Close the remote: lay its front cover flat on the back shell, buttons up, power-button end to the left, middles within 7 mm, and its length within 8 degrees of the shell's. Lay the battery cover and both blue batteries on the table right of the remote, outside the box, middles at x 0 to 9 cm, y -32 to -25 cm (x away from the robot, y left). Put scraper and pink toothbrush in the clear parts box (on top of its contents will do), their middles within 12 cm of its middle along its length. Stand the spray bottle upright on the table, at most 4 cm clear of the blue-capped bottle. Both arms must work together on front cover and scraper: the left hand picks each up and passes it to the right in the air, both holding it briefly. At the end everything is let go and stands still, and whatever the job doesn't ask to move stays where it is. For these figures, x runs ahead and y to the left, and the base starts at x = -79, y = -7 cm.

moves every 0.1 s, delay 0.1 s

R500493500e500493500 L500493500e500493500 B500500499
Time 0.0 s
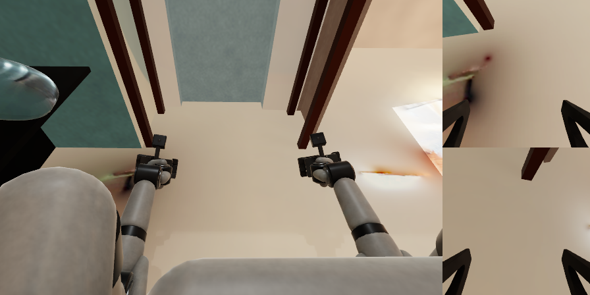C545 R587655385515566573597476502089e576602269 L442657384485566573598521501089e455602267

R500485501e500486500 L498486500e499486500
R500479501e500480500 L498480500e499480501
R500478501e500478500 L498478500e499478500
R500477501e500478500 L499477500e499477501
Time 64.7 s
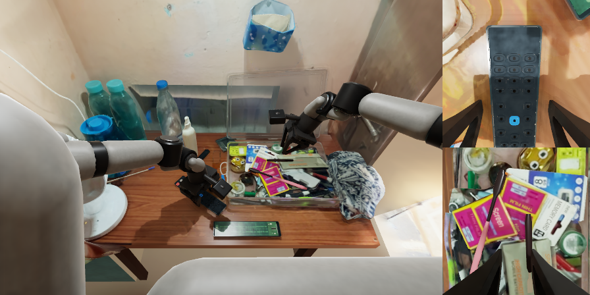C546 R544624367460592497505505600035e598549290 L483654344514598489439500421057e429552292

R490501461484509515525 L500499500500499500460
R490499453480512518506 L500499500500500500460
R490496451479513520500 L500488500500500500460
R492495453478514520500 L501477499500500499460
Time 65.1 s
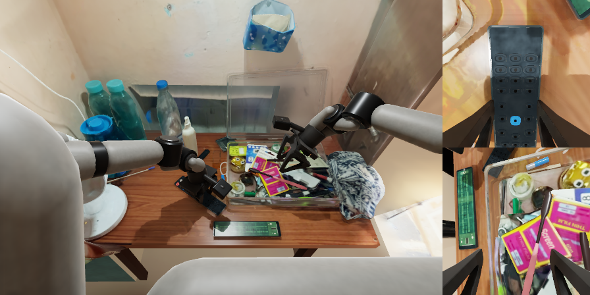C546 R537623348435574480512536593065e604550282 L484653344515598489439500421041e427551292

R494493458479514520500 L509471491503506492490
R495491462479514520500 L516470485507512486490
R496489471479514520500 L523470477509517481490
R497488479479514520500 L524470473509518479490
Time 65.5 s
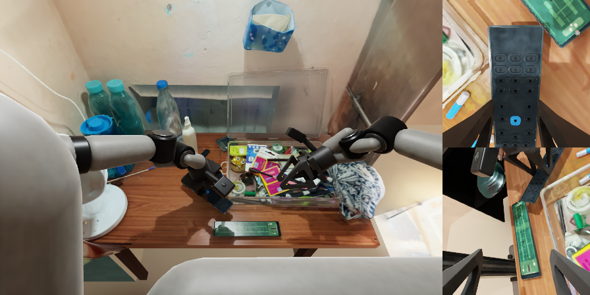C546 R533618331413543476513567573065e609552274 L492641338532595493429519432041e423546288

R499486489479513520500 L523470473509518479490
R501486495479513521500 L522471472509518479490
R506487505479514520500 L524471477509519479490
R508488508478513520500 L524471481509519479490
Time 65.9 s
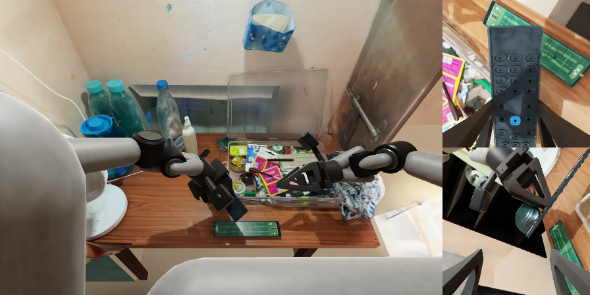C546 R532612328402512483502586551065e611555270 L501629329556583494425547454041e418543284

R511489514478513520500 L525469492510518478490
R510488516478513522500 L525469495509518478490
R512492515481512519500 L525470502509518478490
R512495514483510516500 L527470505509519478490
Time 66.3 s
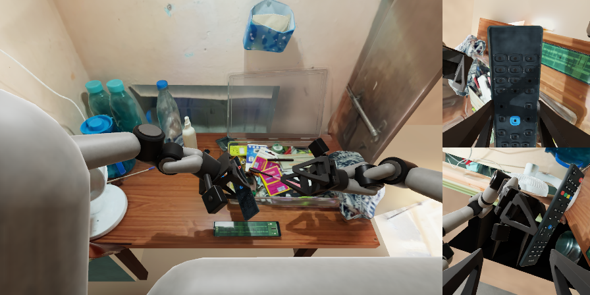C546 R537607333403476505478595521065e609561269 L512614327579560486438577485041e420548285

R509497511489507511500 L527470506508519478490
R507498509493505507500 L527471504508518479490
R504499505497502503500 L525479501506514483490
R503500503 L523486499504511487490
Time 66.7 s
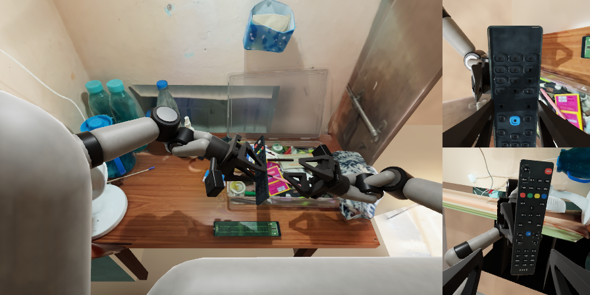C546 R539606336407467515468594511065e608564269 L521603330587541473459591507041e426557291

R501500502 L519497495501506493490
L517503494500502497490e510521499
L509504495e505516497
L504501496
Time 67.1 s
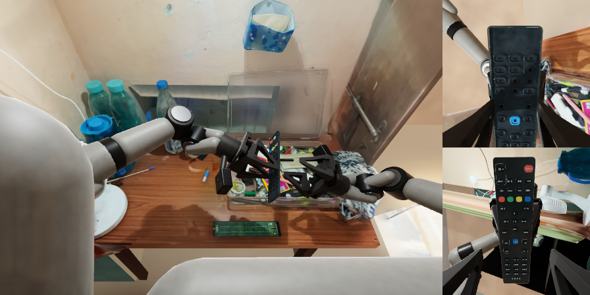C546 R539605336407466515468594511065e608564269 L527602329589534468468594512041e432564293

R501501501 L502499498
L501498499
hold
hold
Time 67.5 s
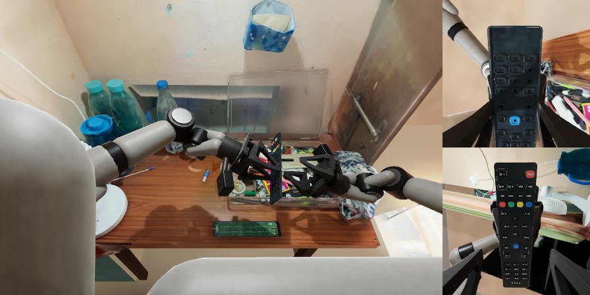C546 R540605337407466516468594512065e608564269 L528602329589533468469594512041e432566292

hold
hold
R490495502
R480491504500498500500
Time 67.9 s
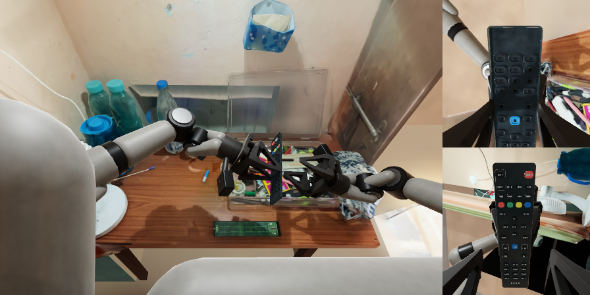C546 R539606337407467516469594512065e608564269 L528602329589534468469594512041e432566292

R476487504
R478486504
R482489503
R484492502
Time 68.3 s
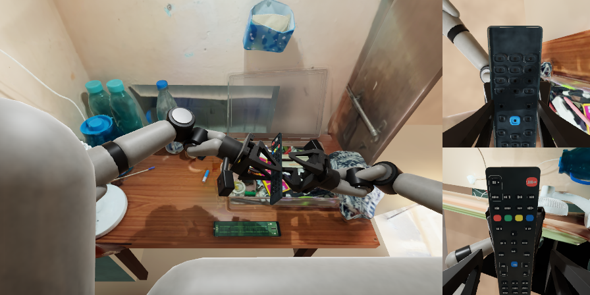C546 R532603339407467514468594511065e607565271 L528602329589534468469594512041e432566292

R489493501
R495494501
R498496501
R498497500
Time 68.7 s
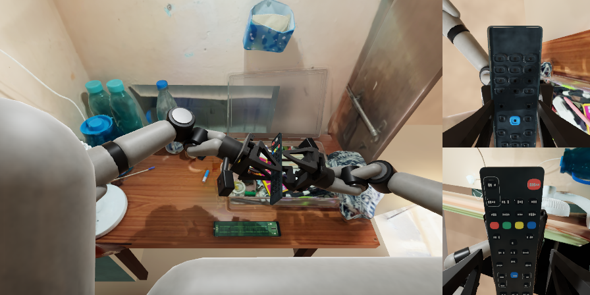C546 R530602339407467514468594511065e606566271 L528602329589534468469594512041e432566292

R498497500
R498497500
R498497500
R499498500
hold
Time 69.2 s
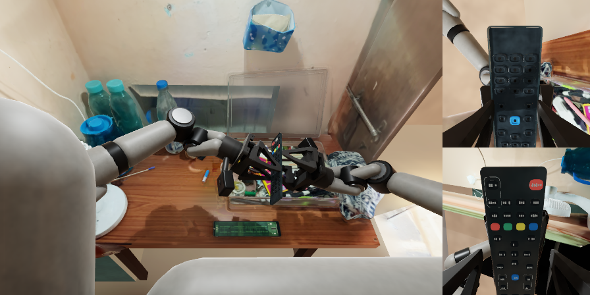C546 R529601339407466514468594511065e606566271 L528602329589534468469594512041e432566292

hold
R500499500501500500460
R500499500500500500460
R500499500500500500460
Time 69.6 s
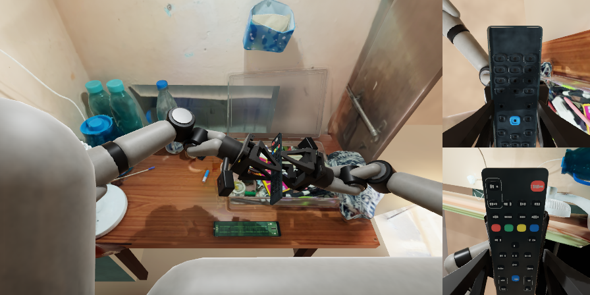C546 R529601339407466514468594512046e606566271 L528602329589534468469594512041e432566292

R500499500500500500460
R500499500500500500460
R500499500500500500460
hold
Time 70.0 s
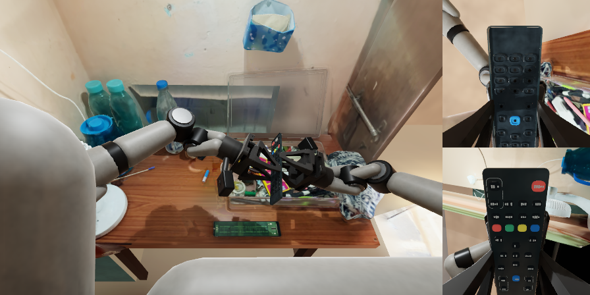C546 R529601339407466514468594512041e606566271 L528602328589534468469594512041e432566292

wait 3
L500499501500500500524
L500499501500500500524
L500500500500500500522
L500500501500500500505
hold
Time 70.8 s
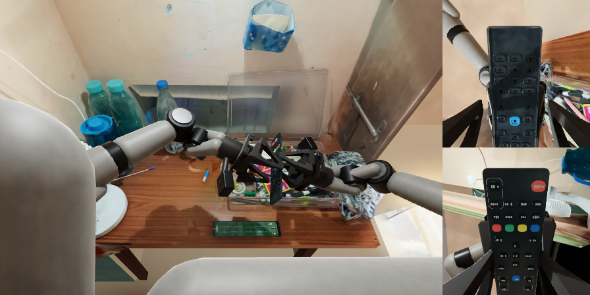C546 R529601339407466514468594512041e607566271 L528602328588534468469594512063e432566292

hold
hold
L490496505
L480492509500499501500
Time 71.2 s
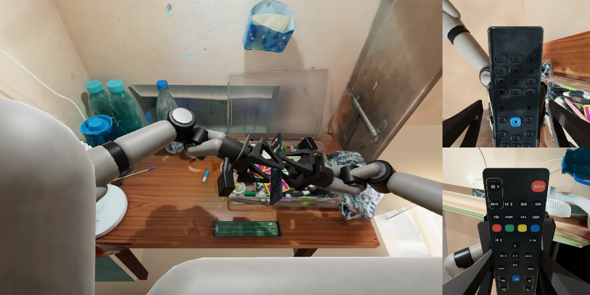C546 R529601339407466514468594512041e607566271 L527601328588533467469594512063e432564292

R509505496501499498490 L477497526499492509500
R519511492502498497490 L476505540499485518500
R511522476509493489490 L477507547500482523500
R498531464514489482490 L476507548499481524500
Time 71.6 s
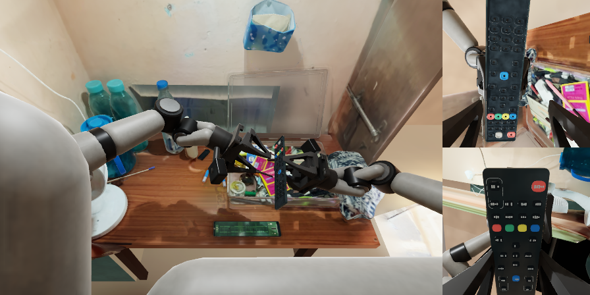C546 R532604336405470510472595514041e607565270 L521603339586545477454589504063e430557294

R487528462517485479490 L471508549499480525500
R485528465517484478490 L469506547499481524500
R486524476518485477490 L466503545499481524500
R486519485519485478490 L465503543499480524500
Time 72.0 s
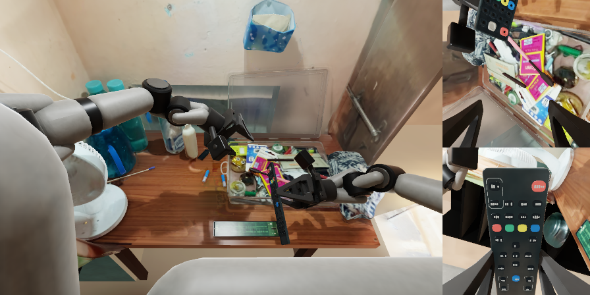C546 R527616322401500487496595532041e609562269 L510607357570572497429569485063e431544297

R484514494520485478490 L463500540499481524500
R483512499519485478490 L462498538498481524500
R482509503519484478490 L462496536498481524500
R482508506519484478490 L462494534498481523500
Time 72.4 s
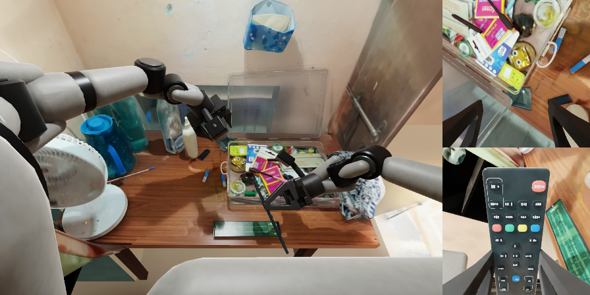C546 R522624319411536472515581557041e608559273 L494608373540591510417541461063e433535298

R482507507519484478490 L461491531498481523500
R482506508519484478490 L461489528498481523500
R484506510520484478490 L467488523499484520500e515494508
R484505511520484479490 L473489519499487517500e515496508
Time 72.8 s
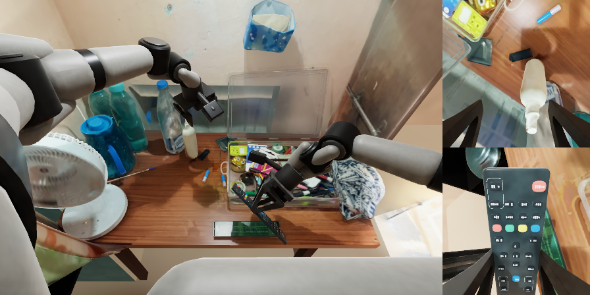C546 R515629322439573469523554581041e600558283 L477606386502599513423510436063e440531302

R484504512519485478490 L481491513499491512500
R483502513519485478490 L487494508499494508500
R483501515520484479490 L495492506501497504500
R485502517520484478490 L498493504
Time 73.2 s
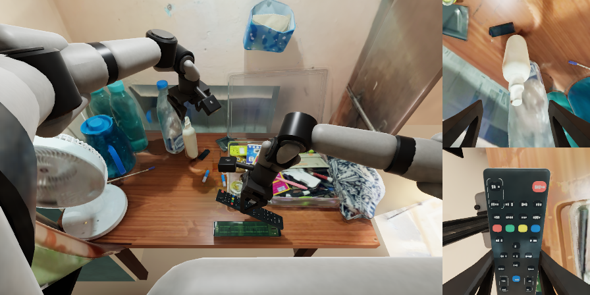C546 R510631324467592478517529594041e590557293 L471605389490599511429500430063e443530304

R488501517518487480490 L498495502
R486498516516488484490 L498496501
R491498513511492489490 L498496501
R495499509507495492490 L498496501
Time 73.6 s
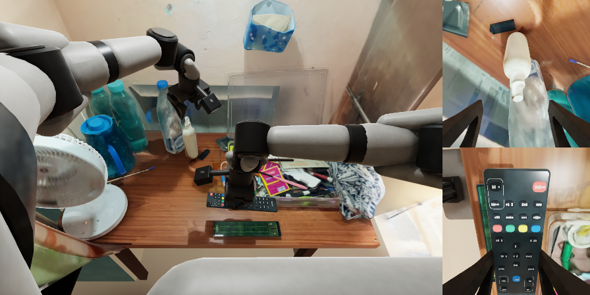C546 R505632328494600495504506600041e576553302 L471604390489599511430500429063e444530304

R499498507505498496490 L499497501
R501499505503499498490
R502499504e498494502
R502499504e498494501
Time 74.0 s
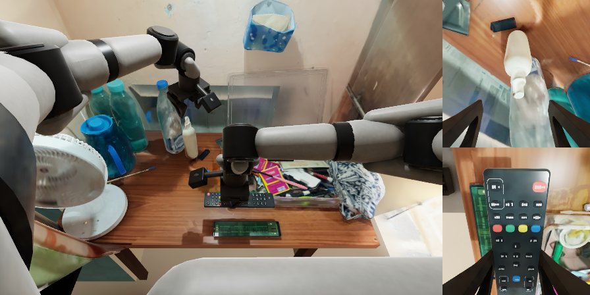C546 R504632329499600499501501600041e572551304 L471603390489599512430500429063e444530304

R501499503
R500500502
R500500502
hold
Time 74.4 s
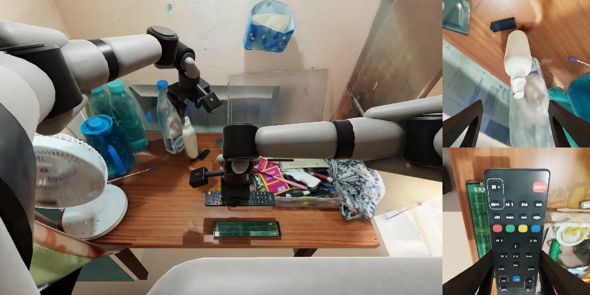C546 R504632330500600500501500600041e572551304 L471603390489599512429500429063e444530304

hold
hold
R504509491
R508517483
R512527473
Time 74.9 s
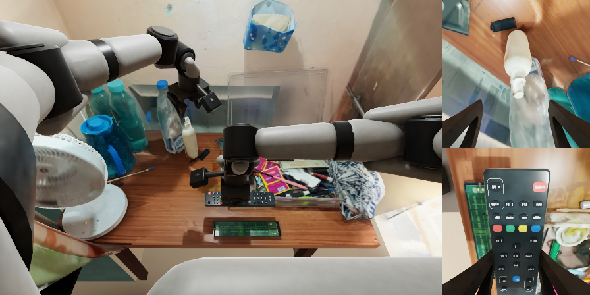C546 R505634329500600501501499600041e572552303 L471603390489599512429500429063e444530304

R513530471
R511525478
R508518484e504507495
R504511494e499500499
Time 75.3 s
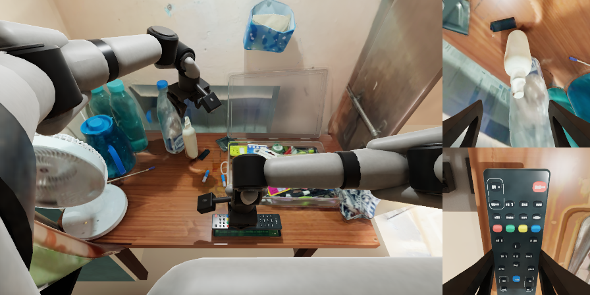C546 R509646318500600500500500600041e576560299 L471603390489599512429500429063e444530304

R503510498
R501509501
R499509499
R499505499
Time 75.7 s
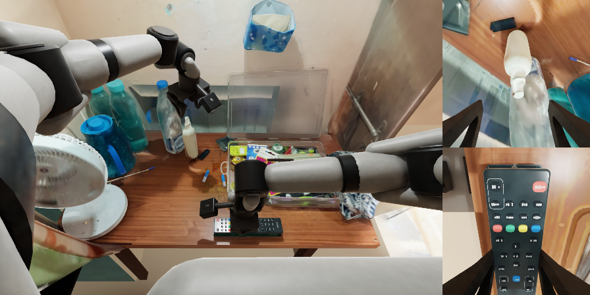C546 R510649318500600500501500600041e576561299 L471603390489599512429500429063e444530304

hold
hold
hold
hold
hold
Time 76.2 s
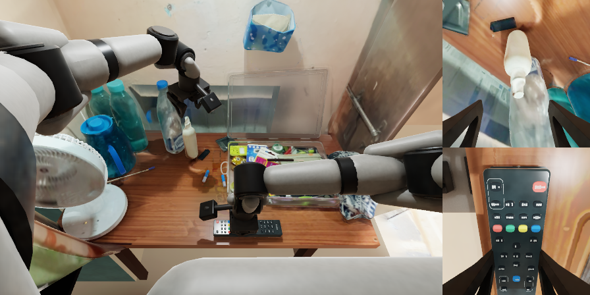C546 R510650318500600500501500600041e575562299 L471603390489599512429500429063e444530304

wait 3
R500500500500500500522 L500499500500500500495
R500500500500500500522 L500499500500500500495
R501500500500500499521
R501499500500500499505
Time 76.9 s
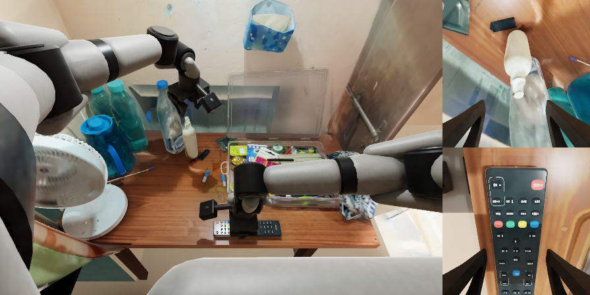C546 R510650318500600500501500600060e575562299 L471603390489599512429500429059e444530304

hold
hold
hold
R501490499 L498510501
R501482499 L496521502
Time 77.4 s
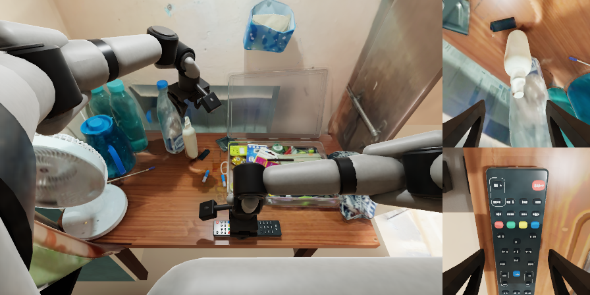C546 R510650318501600500501500600062e576561299 L471603391488599512430500429059e444530304

R507472498499495501500 L496529503
R517468497499490501500 L500533501
R529463497499486500500 L503528503
R534461496499485500500 L503525503
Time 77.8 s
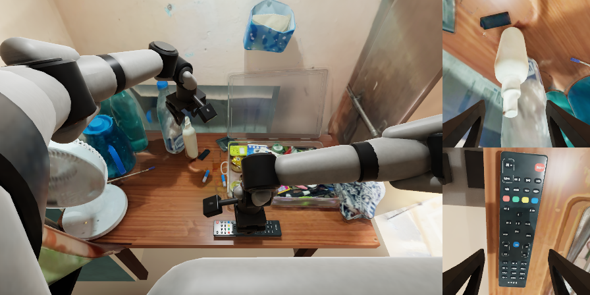C546 R514640317500600501490499600062e580550299 L467613392486598512430499429059e446534305

R528468502501488500500 L504519502
R519477504501493500500 L504514501
R508489498499496500500 L504507501
R501495496 L504503501
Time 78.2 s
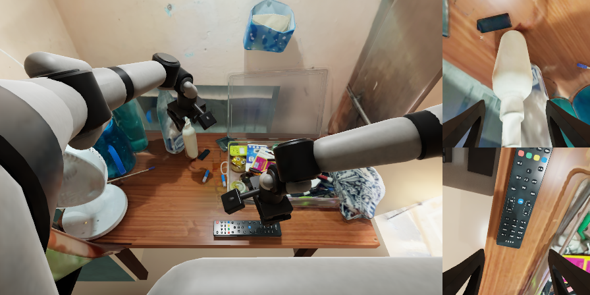C546 R523629318500600502476498597062e587532295 L467620392486598512430499429059e448538306

R499499497 L503502500
R499499497 L503502500
R499499497 L503502500
R499499497 L503501500
R499499498 L503501500
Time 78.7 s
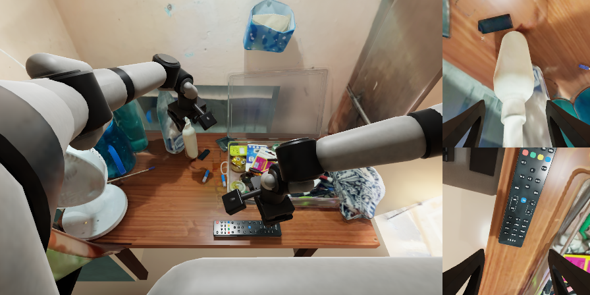C546 R524629317500600501475499597062e588531295 L468620392487598512430499429059e448538307

R499499498 L502500501
hold
hold
hold
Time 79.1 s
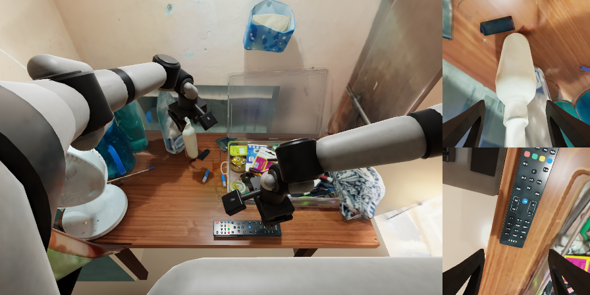C546 R523629317500600500475499597062e588531295 L468620393488599512430500429059e449539307

hold
L500499500500500500460
L500499500500500500460
L500499500500500500460
L500499500500500500477
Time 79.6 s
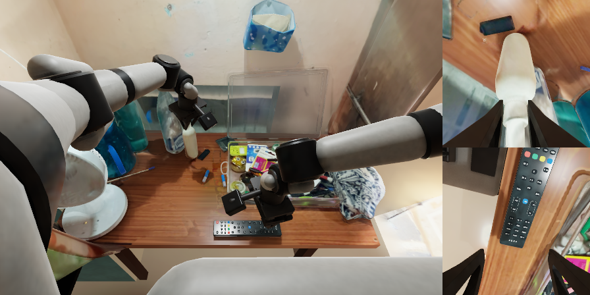C546 R523629317500600500475500597062e588531295 L468620393488599512430500429021e449539307

L500499500500500500481
L500499500500500500482
L500499500500500500482
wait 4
L500492499
L500484499
L494486486500504500490
